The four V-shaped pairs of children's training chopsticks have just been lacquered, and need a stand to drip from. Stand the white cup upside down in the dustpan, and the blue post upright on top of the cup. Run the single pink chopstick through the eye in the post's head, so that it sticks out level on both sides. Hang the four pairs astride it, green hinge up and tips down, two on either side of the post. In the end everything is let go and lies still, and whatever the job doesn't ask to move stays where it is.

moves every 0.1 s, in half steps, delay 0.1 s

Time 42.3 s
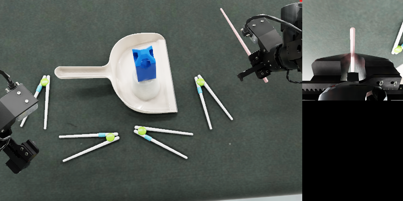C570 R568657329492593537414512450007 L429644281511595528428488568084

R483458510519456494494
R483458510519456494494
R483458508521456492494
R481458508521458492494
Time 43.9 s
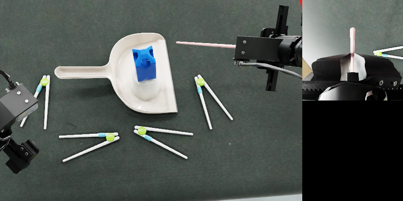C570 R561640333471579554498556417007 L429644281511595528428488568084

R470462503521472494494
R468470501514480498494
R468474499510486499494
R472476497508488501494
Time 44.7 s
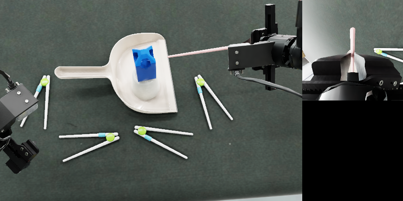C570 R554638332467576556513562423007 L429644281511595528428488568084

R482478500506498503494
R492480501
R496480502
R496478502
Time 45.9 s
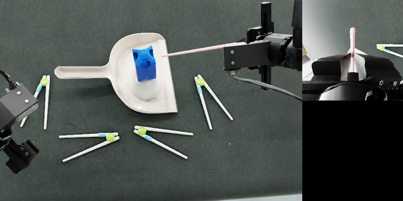C570 R552635332465574557513564425007 L429644281511595528428488568084

hold
R496498502
R492498501
R478500498
R468502495
R456500493
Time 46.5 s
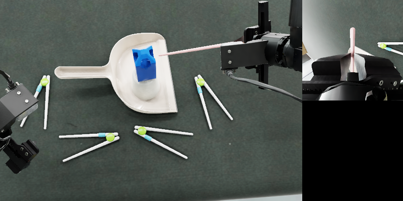C570 R548634332464574557513565425007 L429644281511595528428488568084

R455502491
R453506491
R453506491
R449506490
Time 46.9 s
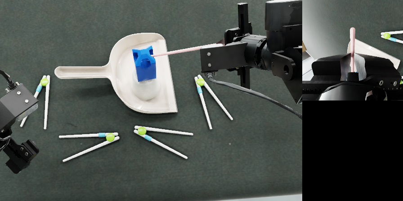C570 R538634330464574557514565425007 L429644281511595528428488568084

R445504488
R439506487500502496494
R441506488
R464506494
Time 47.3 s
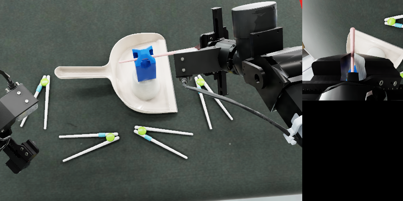C570 R526634327464574557515565425007 L429644281511595528428488568084

R472506497
R472508499500504496494
R468510499
R476512497
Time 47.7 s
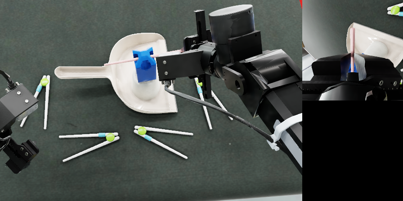C570 R519633326465574557515565426007 L429644281511595528428488568084

R486512500
R490512503498504496494
R486512500
R488514497
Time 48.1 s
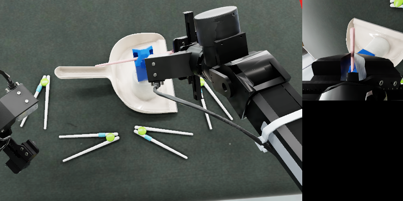C570 R515634326465574557515565425007 L429644281511595528428488568084

R492514499
R492514499
R490514499
R494512501
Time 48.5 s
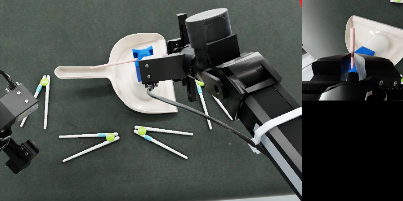C570 R513634325465574557515564425007 L429644281511595528428488568084

R500510504
R504508504
R504508502
R504510502
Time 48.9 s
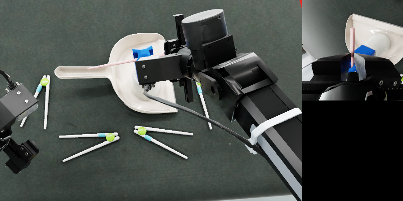C570 R512634325465574557515565425007 L429644281511595528428488568084

R504510502
R504508502
R502504500
hold
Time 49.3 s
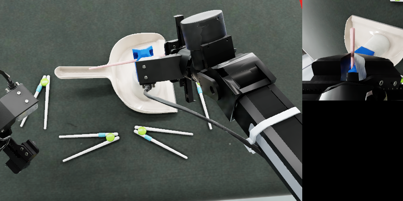C570 R513636325467575557515564425007 L429644281511595528428488568084

hold
R500502500500500500540 L500500500500500500460
R500502500500500500540 L500500500500500500460
R500502500500500500540 L500500500500500500466
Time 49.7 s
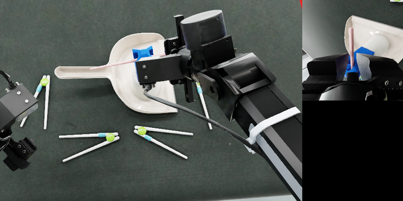C570 R513636325467575557515564425035 L429644281511595528428488568053

R500500500500500500536 L500500500500500500485
R500500500500500500522 L500500500500500500495
R500502500500500500509
hold
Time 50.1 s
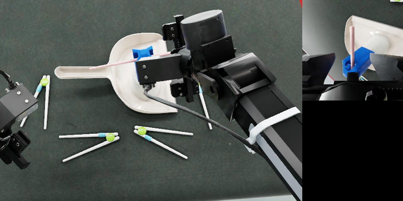C570 R513635325467575557515564425071 L429644281511595528428488568039

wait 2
R505490492 L504502500500502500500
R510482485 L508504501498504500500
R519470470498506504500 L520510502496508502500
R528462461497510506500 L530516503494510503500
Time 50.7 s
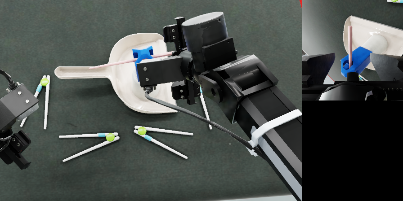C570 R514634322467575557514564424071 L431644281511596527429489569039

R535482459495518511500 L536518502491512505500
R536504462490526517500 L534520502491512507500
R536520468488532519500 L534520502491512509500
R533522473488536521500 L534520504489514509500
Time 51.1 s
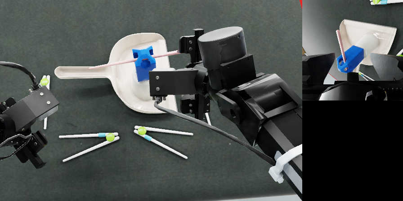C570 R521635314469577556498559419071 L438648282511597521435490575039

R533522477488536521500 L534520504489514507500
R532522479488536521500 L534522500491514507500
R532522481484536518500 L534520500491512509500
R530522485482538516500 L534520502491512509500
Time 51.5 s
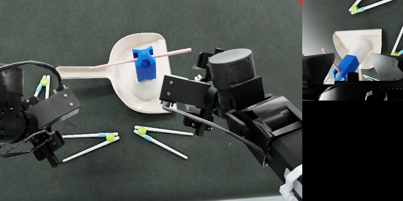C570 R527642308473579555473549417071 L445651283509598515442493581039

R530522487480536514500 L532520501491512509500
R530524485479536512500 L532520501491514509500
R529526489475536509500 L534520502491514509500
R529530489473534507500 L534520502491514509500
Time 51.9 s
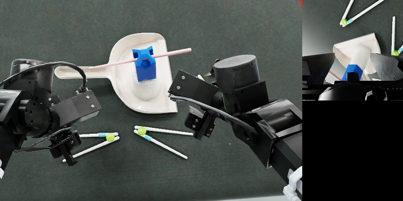C570 R531647305479584549451535420071 L452654284505599510450494586039

R529528491471534505500 L532522499491514509500
R527524495473534505500 L532522499491514509500
R526524497472534503500 L532520499491514511500
R526524499472534501500 L532520499491514511500
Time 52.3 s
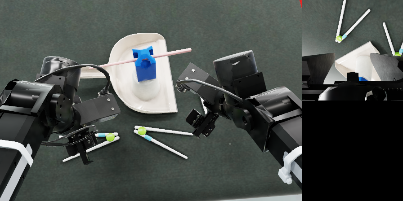C570 R536653303486592537434519427071 L459657285502600504458497590039

R526524499470532499500 L532520499491514511500
R526524497470532497500 L532522499491512509500
R526524497468532495500 L532522499491512511500
R526522497468532495500 L532520499491514511500
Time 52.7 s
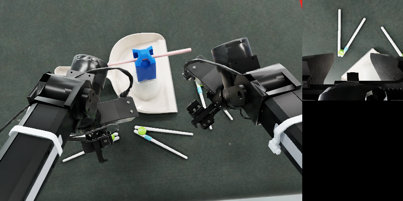C570 R539657304493597522421508440071 L466660287497600500465499594039

R526522497469532493500 L530522497493514511500
R527522495471530493500 L525524497493512509500
R519514492479518494500 L512518497495508508500
R515514492485512494500 L504516496495504506500
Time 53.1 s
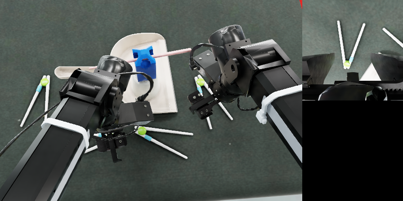C570 R542661304498600506411501454071 L471664287493600497472501596039

R511512495489510495500 L502516498498502504500
R510514497490510495500 L502518498498504504500
R512514497490508495500 L504518498498504504500
R510508497494506497500 L500514498
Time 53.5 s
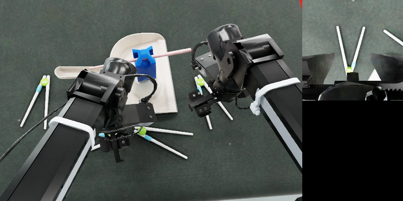C570 R542664305500600500409500459071 L472666288492600497473501596039

R510508497496504498500 L500512498
R508510499 L498512498
R506514499496502498500 L498514498
R506510499 L496512498
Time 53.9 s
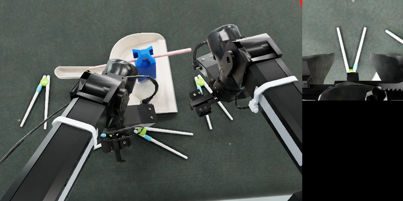C570 R543666304501600499408500461071 L472667288492600497473501596039

R506504497 L496508498
R506496499 L496506496
R506496499 L498506498
R506496499 L498506498
